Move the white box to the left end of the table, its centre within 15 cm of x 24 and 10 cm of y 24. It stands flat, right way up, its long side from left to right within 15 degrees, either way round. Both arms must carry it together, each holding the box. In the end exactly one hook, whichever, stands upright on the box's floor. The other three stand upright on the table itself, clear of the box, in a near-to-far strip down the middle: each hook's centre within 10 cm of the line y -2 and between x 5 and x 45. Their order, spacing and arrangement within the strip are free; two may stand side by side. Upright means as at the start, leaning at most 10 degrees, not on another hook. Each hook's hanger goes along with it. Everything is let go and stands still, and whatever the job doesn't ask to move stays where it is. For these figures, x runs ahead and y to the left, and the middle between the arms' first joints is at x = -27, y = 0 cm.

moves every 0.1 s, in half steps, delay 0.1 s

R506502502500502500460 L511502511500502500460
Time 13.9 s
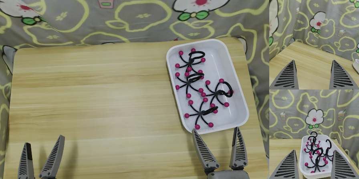C577 R568653257499540592600496503119e554613091 L434655247495537593591464520119e462614085

R512504503500504500460 L523504519500506502460
R518508505498504502461 L544508535500512504461e435544518
R522510507498506502485 L559512547498514504486e418560531
R524510509498508502494e507522510 L583512563498520506495
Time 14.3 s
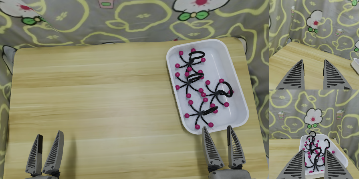C577 R571654258501541591600496501063e554615092 L439656252498537593592465516064e456620088

R527512512498508504500e511524513 L590510573500522506500
R531514512498508502500 L588508577502522508500
R537514514498510502500 L586508577502522508500
R539516514498512504500 L586508577500522508500
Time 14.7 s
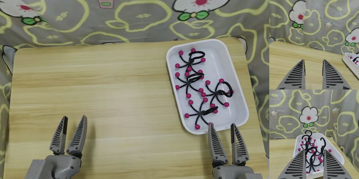C577 R576656260505542591600498495060e554620095 L458658266511538592595469502061e446637103

R541516514498512504500 L586508577500522508500
R541516514496512504500e511534525 L584508577500522508500
R539516514496512504500e515534527 L582508577500520508500
R537516516498510502500 L582508579502520508500
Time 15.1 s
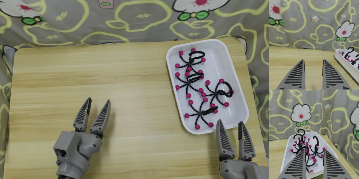C577 R585660262512545589599501486060e553626100 L477660281524540589595473487061e441650126

R537516516498512504500 L582508579502520506500
R539516514498512504500 L584508579500522506500
R539514514498512504500e510532531 L584508579500522508500
R539516514498512504500e514532533 L584506579500520508500
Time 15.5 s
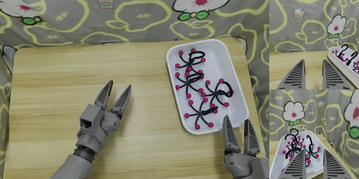C577 R593663265518546587598502478060e553633106 L495663296535541584593476472061e440655149

R539516516496510502500 L584506577500520508500
R539516516496510504500 L584506579502520508500
R537514516498512504500 L582506579502520506500
R535514514498512504500e508524533 L582502581502520506500
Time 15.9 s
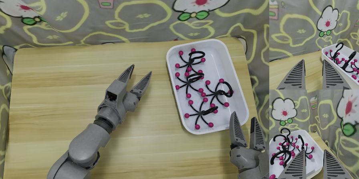C577 R601666268524549584596503471060e555639113 L514666310545544577589481459061e440653173

R533512514498510504500e514524531 L584500581502522506500e503456620
R531510514498508502500 L585498583502522506500
R525510511498506502500 L581496583502520506500
R522508509500506502500 L566492566502514504500
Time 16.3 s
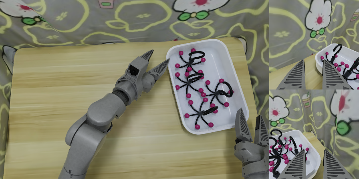C577 R607669270528551581593505465060e555643118 L529669323554546570583484447061e441646193

R518508507 L549490551502510502500
R514506505500504502500e512506509 L532494532502508502500
R510502505 L521494521
R510498505 L515494517502504500500
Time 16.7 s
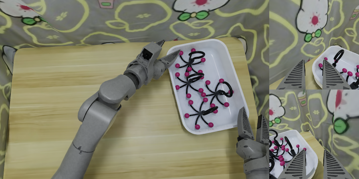C577 R610671271530552580592506462060e556645121 L541669333559548565579486440061e444638207

R508500504500502500500 L517496515
R504500502 L509496511
L506496504
hold
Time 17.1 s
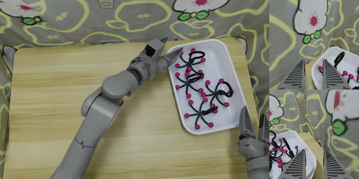C577 R612670271531552580592506461060e557645122 L543669335560548565578486438061e446636209

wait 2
R498522502 L504518502500502500500
R496542502500502500500 L506540502
R498546500 L502548500
R500544498 L502546496
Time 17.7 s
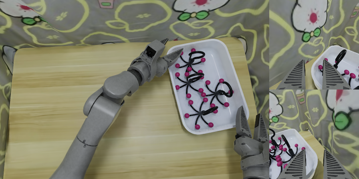C577 R611676272531552580591507460060e556645121 L544673336560547564577487438061e446635209

R500532498 L502538494
R500522498 L502528496
R500510500500500500460 L500514498500500500460
R500504500500500500460e510498497 L500506498500502500460
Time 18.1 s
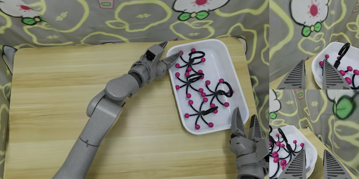C577 R611682272531552579591507460050e556644120 L544679336560547564577487438052e446636209

R500500500500500498460e510498495 L500504498500502500460
R500502498498500498476 L498504500500500502483
R500502496498498500477 L496502502500498502484
R498502498500498500477 L496502502500498500484
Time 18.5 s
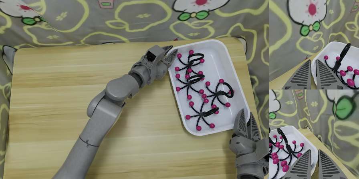C577 R611681272532552579591506459023e557644119 L545679335561547564576486437017e446636208

R498504498 L494504502500498500484
R498490498 L494492502
R496478498 L494478502
R496464500 L496464504
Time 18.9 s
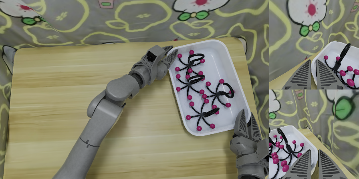C577 R612681271532552579591506459023e557644119 L545678335561547563576486437017e446636208

R496454502 L494456506
R496468504 L494468508
R494486504 L494484508
R494494502 L494496506
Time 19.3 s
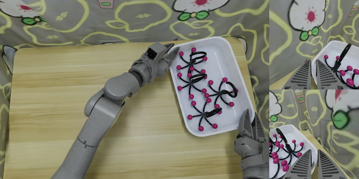C577 R612675271532552579591505460020e557645121 L545673334561547563576486437017e446636209

R496494502 L494494506
R496494502 L494494506
R496496502 L494494506
R494496502 L494496506
R494496502 L496496506
R488496503500496502490 L480496501500496502490
R480494505500494502490 L464496494498492502490
R466496506498488502490 L443498485498488502490
R458496506498486502490 L429502478500486502490
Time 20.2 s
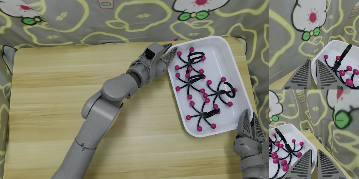C577 R610675271530553579592506461018e558645121 L542672333559548565578486439017e445637207

R466496504500488502490 L445504483500488502490
R466496506500488500490 L445506481498488502490
R456496506500486500490 L433504476498486502490
R452496505500484502490 L425504472498484502490
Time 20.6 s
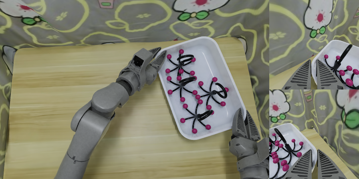C577 R603675273523554581595506468017e560645120 L530671329554549569583486445017e441643199

R452498505498484502490 L426508468498484502490
R450498505498484502490 L426506468498484502490
R450496507500484502490 L426504468498484502490
R466496504500488500490 L451504481500490502490
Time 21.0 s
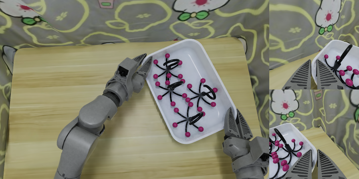C577 R595675274515555582597507478016e563644120 L517671323546550573588486454017e438648189

R466496504500488500490 L453506481500490502490
R454496505500486502490 L435504474498486502490
R446498507498484502490 L426504468498484502490
R464498504500488502490 L451504479498490502490
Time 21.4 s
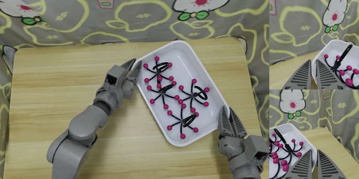C577 R588675275509556583599507485016e566644120 L506672318541551576591486461017e437651182

R464496506500488502490 L451502479500490502490
R453496509500484500490 L437502472500486502490
R445496509500482500490e530500506 L426504466500482502490
R464496506502490500490 L453504479500488502490
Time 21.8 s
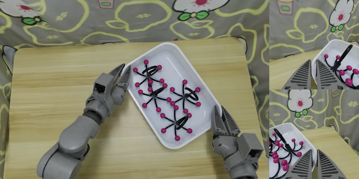C577 R581675276502556583600507493016e569645121 L496671313534551579594486468017e436653174

R464498506502490502490 L453506477500490502490
R453496509502486502490 L438502470500486502490
R445496511500482500490 L428504462500484502490
R463496508500488500490 L453504477500488500490
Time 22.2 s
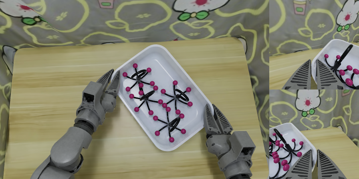C577 R573675278495556583600507501015e573645122 L486672307528551581596487476017e436654165

R461496508500488500490 L453504475498488500490
R449496509502486502490 L440500469500486502490e492500456
R441498511502482502490 L430500462500484502490e491500443
R464498506500488500490 L455502475500490502490
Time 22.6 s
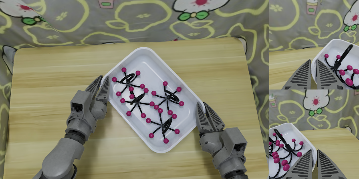C577 R565675279488556582599507510015e576646125 L475672302520552583598487484017e436655157

R463494508500488500490 L457500476500488500490
R449494511502486500490 L442498467500484500490
R439494513502482500490 L432498460502482500490
R463494508502488500490 L459498476502490500490
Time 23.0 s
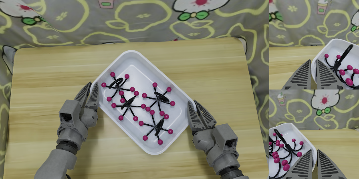C577 R556675281481556580598507519015e579647128 L465672295513552585599487493017e436654148

R463494508500488500490 L459500474500490500490
R447496509500486502490 L444498465500484500490
R437496512502482502490 L434498458500482500490
R461496508502488500490 L459498474500490500490e496492466
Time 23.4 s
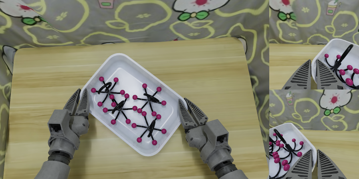C577 R547675283473556578596507527015e581649133 L455673289505552585599487502017e437653140

R459494510502488500490 L459496474500488500490e496490466
R445494511500484500490 L444496465502484502490
R437494512500482500490 L436498456502482502490
R433494514502482500490 L436498454500482500490
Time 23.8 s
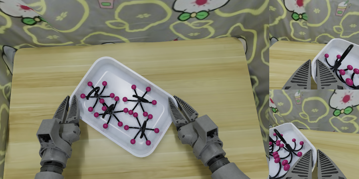C577 R538675285466556576593507536015e584650139 L446673283497552586599487511018e438651131

R431494514502482500490 L436496454500482500490
R433494514502480500490 L440496455500482500490
R461494510502488500490 L466498472500488500490
R459494510500488500490 L466498470502488500490
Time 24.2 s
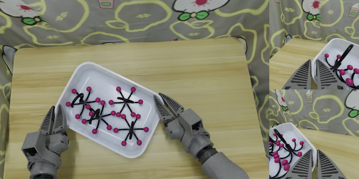C577 R525676287458556571588507547015e585652148 L434673274487552584597488522018e441648121

R439496511500484500490 L448496461502484500490
R427494514502480502490 L441496453500482500490
R457492510502488502490 L466496472500488500490
R455490510502488500490 L466496472502488500490
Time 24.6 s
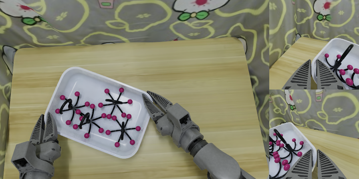C577 R514676288451556566583508555015e586652156 L425673267479552583594488532018e445645114

R435494510500484500490e509498555 L450496459502484500490
R425494514502480500490e508498567 L443496451500480498490
R427492516502480500490 L447496453500480498490
R429492516502480500490 L452496457502482500490e504472464
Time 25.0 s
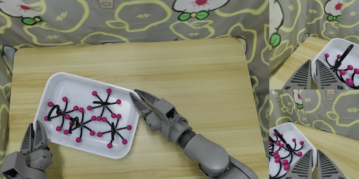C577 R501676290444556560576508564015e587652165 L415673258469552580590488543018e449641108

R445492513502486500490 L464496468502486500490e492476469
R455496512502488500490 L471502474502490500490
R459502510502490500490 L475506477502490500490
R467500508502492502490 L479506481500492500490
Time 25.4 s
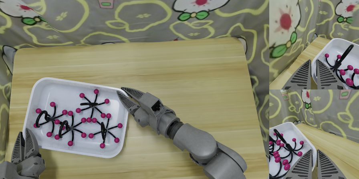C577 R490677291438557554569508572015e585652174 L407673252461552576585488551018e449637103

R476504507502494502490 L487510485500494498490e485488487
R480506507 L489512489e477488487
R486506505502496500490 L492512492500498500490
R492506504 L498512496
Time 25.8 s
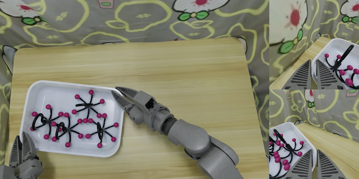C577 R485679292435556552567508574015e585652177 L404675249459551575583487554018e448635100

R498510502 L500514498
R500514500 L502516498e480494495
R500514500 L502516496e478494495
R502516500 L502516496
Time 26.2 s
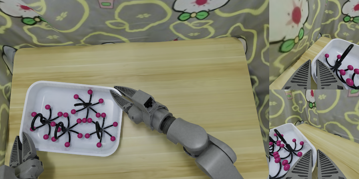C577 R484679293434555552566508575015e585652177 L403677249458551575582487555018e447634100

R502520498 L504520496
R504520498500500498537 L504516496498500500535
R504518496498500498536 L504512496498500500535
R504512496498500498528 L502508496498500500529
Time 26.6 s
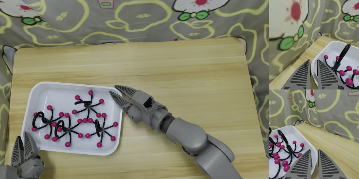C577 R484681293435555552566508575033e585652177 L404678249458551575582487555034e445634100

R500504498500500500506 L500504496500500500506
L500504498
L500504498
hold
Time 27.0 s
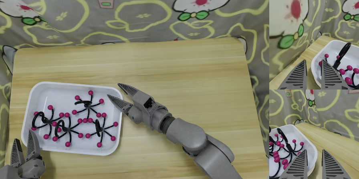C577 R485682293435556552566508575050e585652177 L404679248458551575582487555050e445634099

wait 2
R508474496 L500476494
R514448495 L501454490
R511418491502496500500 L505440482
R507400486502490500500 L511438475
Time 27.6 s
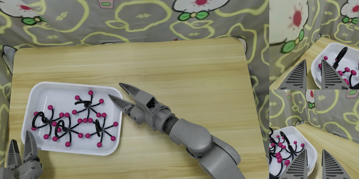C577 R486676292435556551566508575050e586651178 L404673247458551575583487555050e446633098

R479412481506478502500 L518442469
R449436475510468505500 L522446463e492468471
R435460476512466505511 L520458467e485468473
R437474482512466505511 L518466473
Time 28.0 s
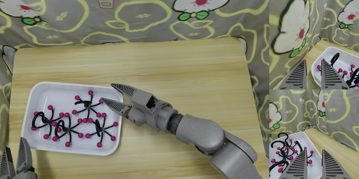C577 R479662285425552541551507586052e589648186 L407661242458551575582487555050e446628094

R437480486512466505506 L511482487
R436480490514468505500 L504494494
R440478491512470505500
R444478491510472505500 Le482500501
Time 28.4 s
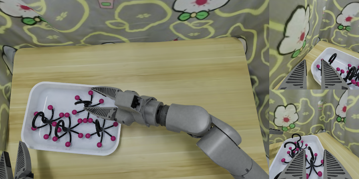C577 R466660280416548526531502595060e590644194 L409658239458551575582487555050e445625091

R460480498510480505500 Le478500501
R474482503508488502500
R488488503504494502500
R496490504
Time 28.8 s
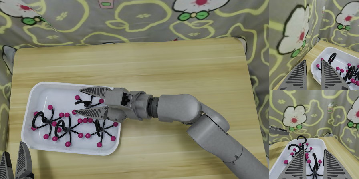C577 R457658277412545515516498599060e588642201 L409658239458551575583487555050e443624091

R498494504
R498496502
R500496502
hold
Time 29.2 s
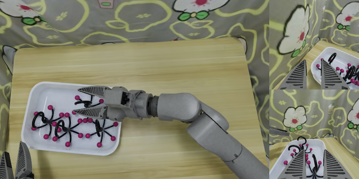C577 R457657277411544515515498599060e587641201 L409658239458551575583487555050e443624091

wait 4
R488520499500490500493
R476540499500478500493
R476542505500480500500
R477534511500488500500
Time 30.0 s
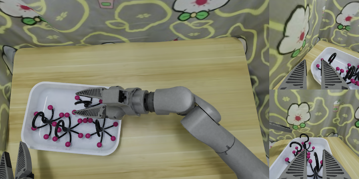C577 R454662276411545507507498600053e585641204 L409658239458551575583487555050e443624091

R486518505500494500460
R494502504500498500460
R498498502500500500467
R498502500500500500489
